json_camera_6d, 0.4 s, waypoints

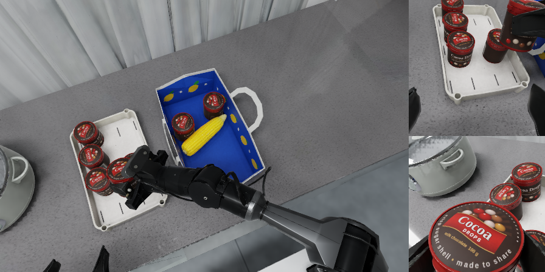R -182 88 633, -86 -2 50, 37 -70 61, 64. L -239 241 533, -6 -53 85, 98 -19 -5, 91. Camera 793, -1 -41 -91
{"right": {"position": [-0.182, 0.088, 0.633], "rotation": [-0.342, -0.709, -0.617, 0.369, -0.705, 0.606], "gripper": 0.064}, "left": {"position": [-0.239, 0.241, 0.533], "rotation": [-0.187, -0.829, -0.528, 0.980, -0.191, -0.046], "gripper": 0.091}}

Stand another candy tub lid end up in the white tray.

{"right": {"position": [-0.212, 0.117, 0.644], "rotation": [-0.225, -0.489, -0.843, 0.345, -0.849, 0.400], "gripper": 0.053}, "left": {"position": [-0.258, 0.240, 0.543], "rotation": [-0.103, -0.829, -0.550, 0.983, -0.168, 0.070], "gripper": 0.091}}
